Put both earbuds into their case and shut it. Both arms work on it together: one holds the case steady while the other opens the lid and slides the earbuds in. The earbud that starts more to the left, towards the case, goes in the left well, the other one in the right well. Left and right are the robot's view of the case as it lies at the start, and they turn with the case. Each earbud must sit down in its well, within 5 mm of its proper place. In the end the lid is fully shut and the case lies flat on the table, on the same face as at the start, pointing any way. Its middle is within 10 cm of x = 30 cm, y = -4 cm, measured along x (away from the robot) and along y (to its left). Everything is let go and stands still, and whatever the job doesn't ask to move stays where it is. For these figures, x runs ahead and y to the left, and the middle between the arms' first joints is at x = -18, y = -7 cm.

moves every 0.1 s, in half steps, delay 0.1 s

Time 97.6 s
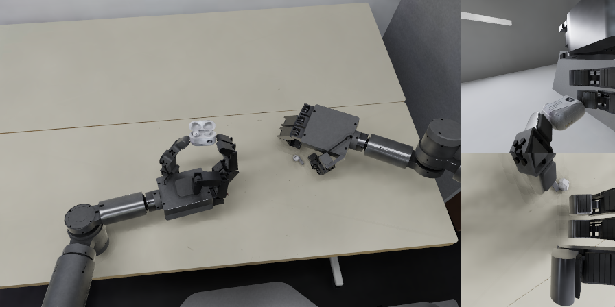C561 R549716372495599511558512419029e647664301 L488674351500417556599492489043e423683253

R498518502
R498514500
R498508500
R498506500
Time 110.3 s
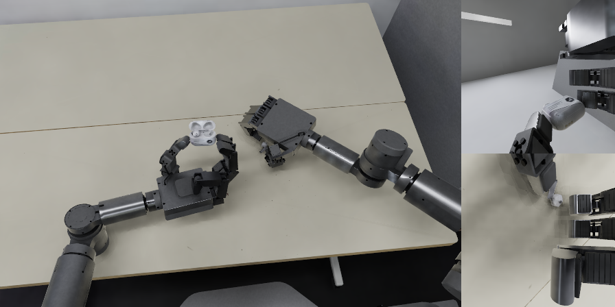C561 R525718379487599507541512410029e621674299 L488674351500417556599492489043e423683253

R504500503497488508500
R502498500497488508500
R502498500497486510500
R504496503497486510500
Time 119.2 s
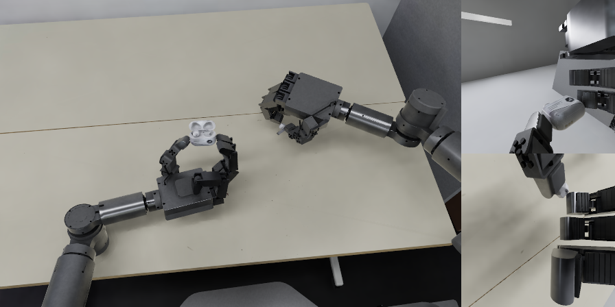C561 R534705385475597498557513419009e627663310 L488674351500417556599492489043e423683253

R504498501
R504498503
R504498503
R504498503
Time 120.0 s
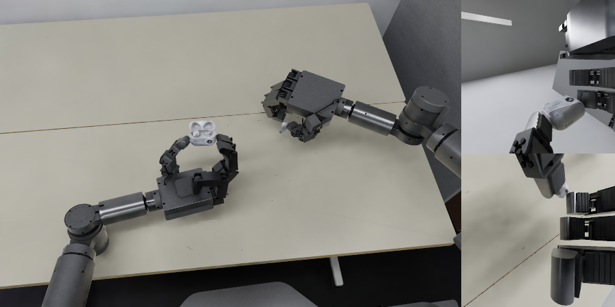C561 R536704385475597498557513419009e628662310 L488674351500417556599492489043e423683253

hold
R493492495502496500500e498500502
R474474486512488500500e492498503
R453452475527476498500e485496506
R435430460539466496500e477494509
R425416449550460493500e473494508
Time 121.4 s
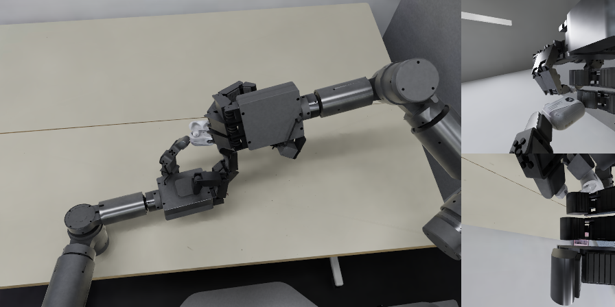C561 R505660361468562571592537509008e611657315 L488674351500417556599492489043e423683253

R491456491535492495500e481492503
R495476495519496497500e490496503
R498492498506498499500e494496501
hold
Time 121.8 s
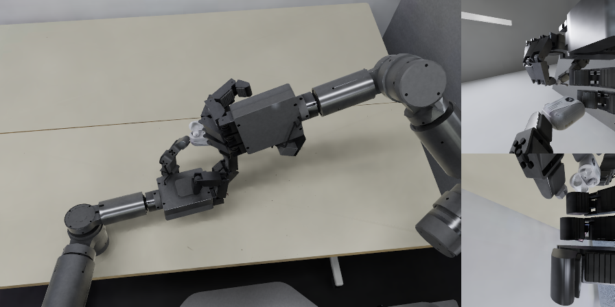C561 R503652359465547581593530522008e607655315 L488674351500417556599492489043e423683253

hold
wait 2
R496504501 L508504501
R492506503 L514506502
R490506501 L516506502
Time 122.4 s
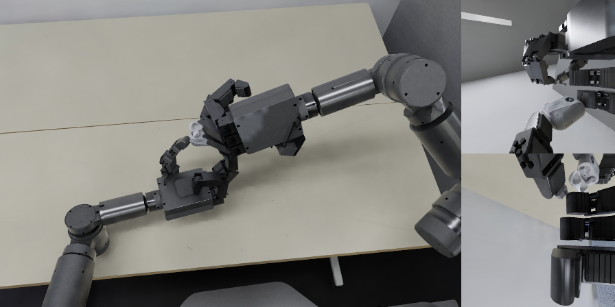C561 R503652359465546581592531522008e607655315 L488674351500417556599492489043e424683253

R492506501 L514506502
R492506501 L512506502
R492504501 L512504502
R496504501 L510502501
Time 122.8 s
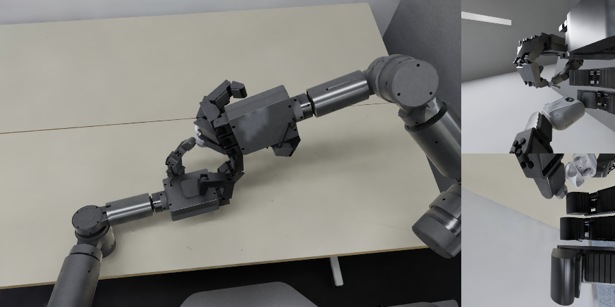C561 R501653359465546581593531523008e606655315 L491676351499417556599492489043e426683253

R498504502 L508500501
R498504500 L508498501
R498504500 L508498501
R498506500 L508498501
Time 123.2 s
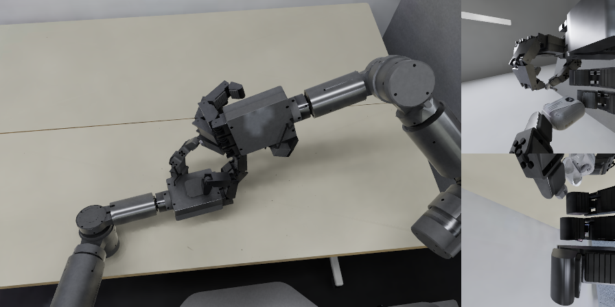C561 R500654359465546581593530523008e605655315 L493676352499417556599492489043e427682254

R498506500 L508498501
R500504502 L506500501
R500504502 L506500501
L506498501
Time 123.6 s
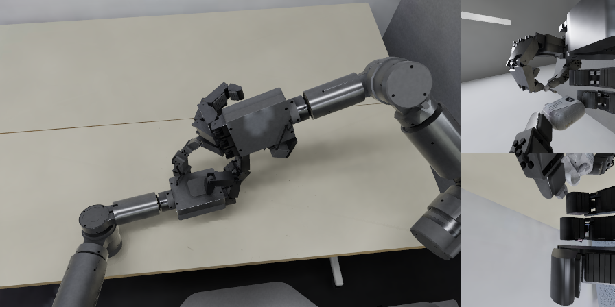C561 R500655359465546582593530523008e605655315 L495676352499417556599492489043e428682254

R498502500 L506498501
R498502500 L504500501
R500504500 L504500501
R500504500 L506498501
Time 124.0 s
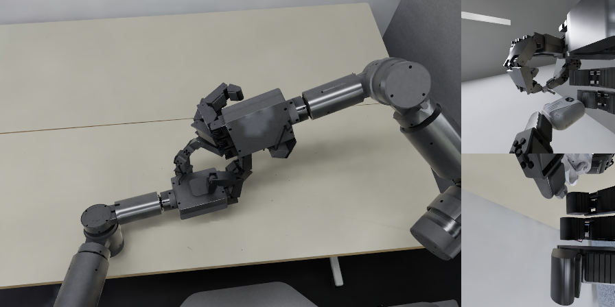C561 R499656359465546581593531523008e605655315 L496675352499417556599492489043e428682254

R498504500 L506498499
L504500501
R500502500 L504500501
R500504500 L506498501
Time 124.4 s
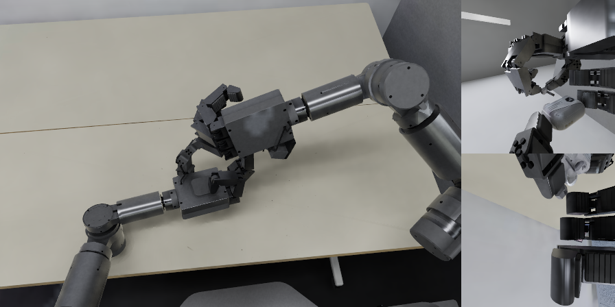C561 R499656359465546581593531523008e605656314 L496675352499417556599492489043e429682254

L506498501
hold
hold
hold
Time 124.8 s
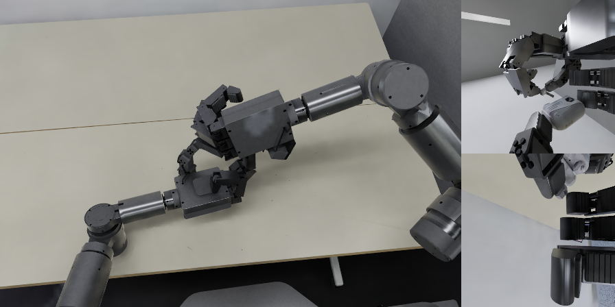C561 R499657359465546581593531523008e605656314 L497675352499417556599492489043e429682255

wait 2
R498506500
R498510500
R498510498498500500500
R498510498
R498508500498500502500
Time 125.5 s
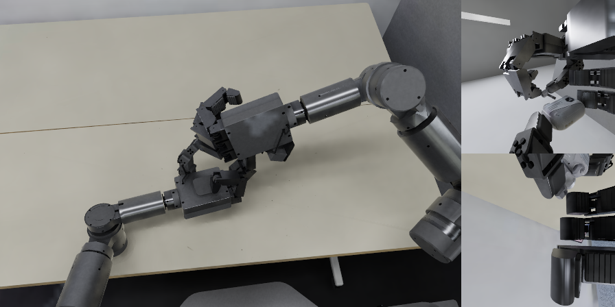C561 R499659359465547581593531522008e605657314 L497675352499417556599492489043e429682255

R500508500
R500508498
R498506498
R500506500
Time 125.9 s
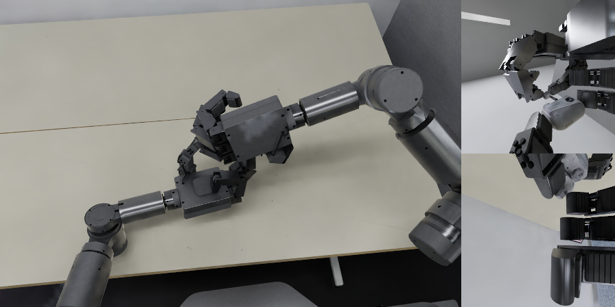C561 R499660359465547581592531522008e604658313 L497675352499417556599492489043e429682255

R500506500498498500500
hold
R500504498
R500504498
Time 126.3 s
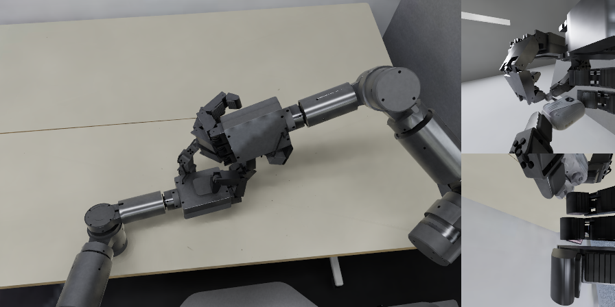C561 R499662359464548580592531522008e604658313 L497675352499417556599492489043e429682255

R500504498
R500504500
R500506500
R500506498
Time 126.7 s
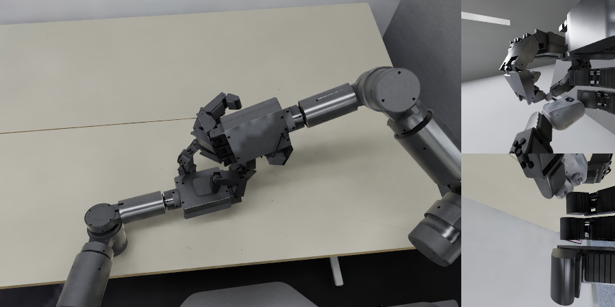C561 R499662359464548580592532522008e604658313 L497675352499417556599492489043e429682255

R500504498
R500504500
R500504500
hold
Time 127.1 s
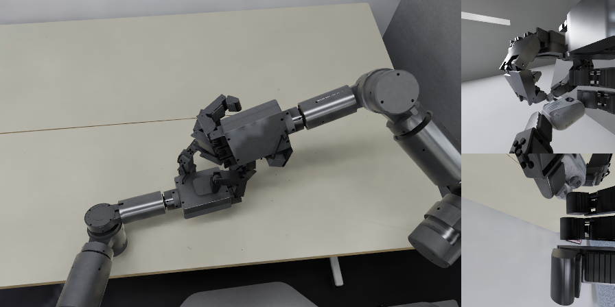C561 R499663358464548580592532523008e604659312 L497675352499417556599492489043e429682255

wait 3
R500502500
R502502498
R502504498498498500500
hold
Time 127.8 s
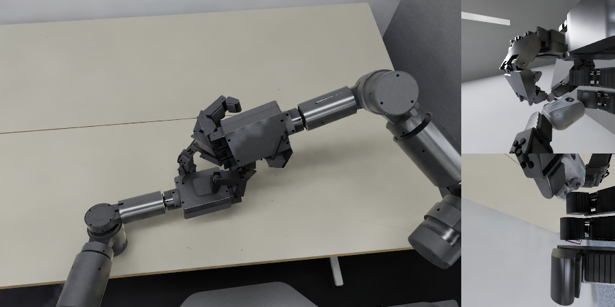C561 R499664358464548580592532523008e604659312 L497675352499417556599492489043e429682255

R500502498
R500504498
R500506500
hold
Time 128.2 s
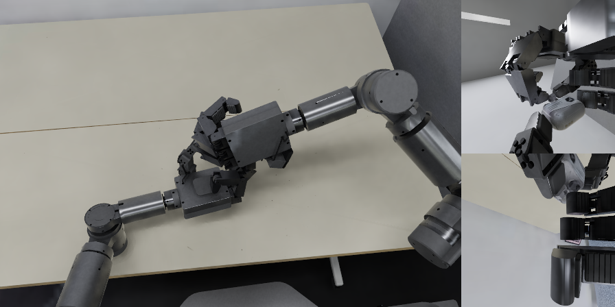C561 R499664358463549579592532523008e604659312 L497675352499417556599492489043e429682255

R502502500
R504500501
hold
R502502500
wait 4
R502502500
R504502501498498500500
hold
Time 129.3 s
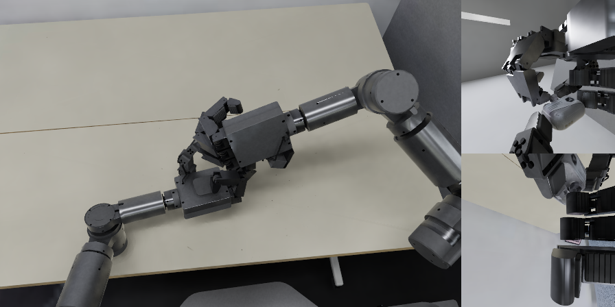C561 R499665358463549579592532524008e605659312 L497675352499417556599492489043e429682255

R500502498
R500504498
R500504500
R500504500
R500504498
R500504498
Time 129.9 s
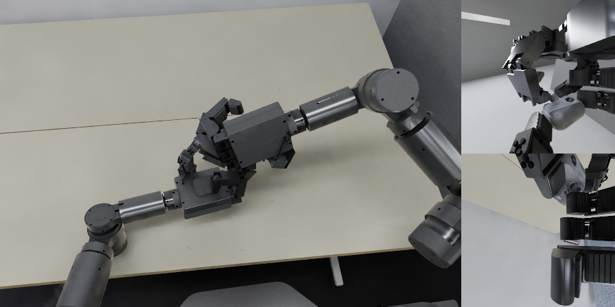C561 R499665358462549579592532524008e605659312 L498675352499417556599492489043e429682255

R500504498
R500504498
hold
hold
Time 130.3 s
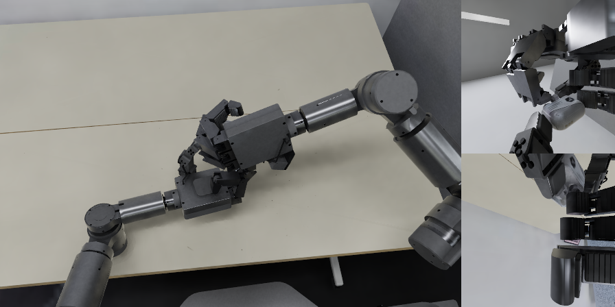C561 R499666358462549579592532524008e605660312 L498675352500417556599492489043e429682255

hold
hold
R500496502
R502492502
R502496500
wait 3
R500502500
R500504500
R500504500
R500506500
R500506498
R500504498
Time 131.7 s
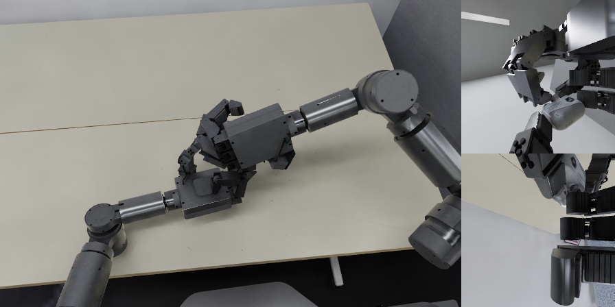C561 R500666358462549579592532524008e605660312 L498675352500417556599492489043e429682255

hold
hold
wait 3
R500502500
R500504500
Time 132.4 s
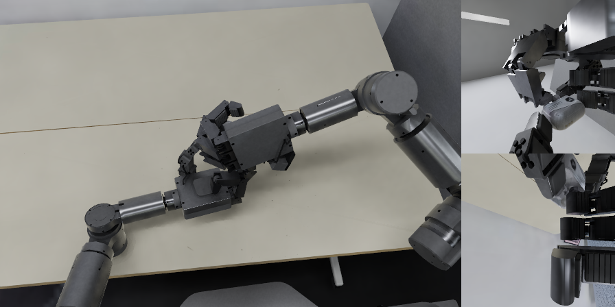C561 R500667358462549579592532524008e605660312 L498675352500417556599492489043e429682255

R500506500
hold
hold
hold
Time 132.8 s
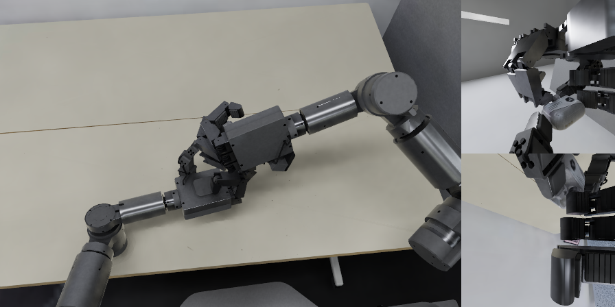C561 R500667357462548579591532524008e605660311 L498676352500418557599492489043e429682255

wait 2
R500498500500500500513
R500498500500500500513
R500498500500500500505
hold
